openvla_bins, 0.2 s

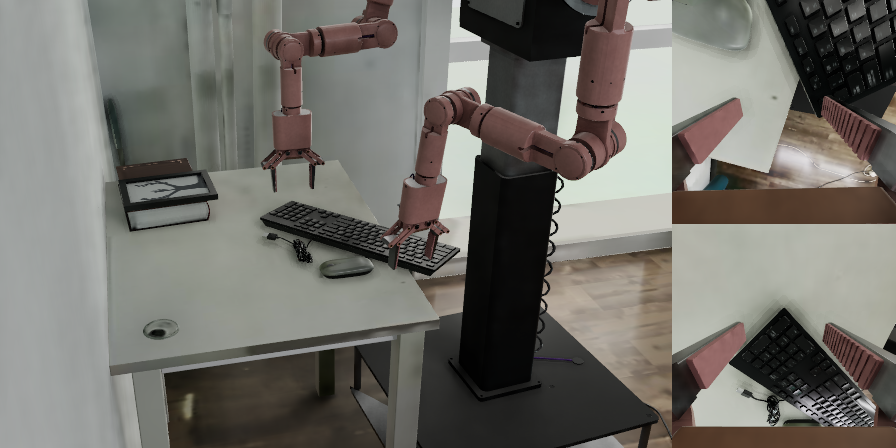R -100 -81 1955, -1 89 45, 97 -10 20, 80. L 148 77 1667, -11 84 52, 85 -19 49, 81. Base. Head 0 52. Camera 867, 0 -89 -45

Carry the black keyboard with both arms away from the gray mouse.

128 128 128 128 128 128 255 155 118 137 113 174 137 255 128 128 128 128 128
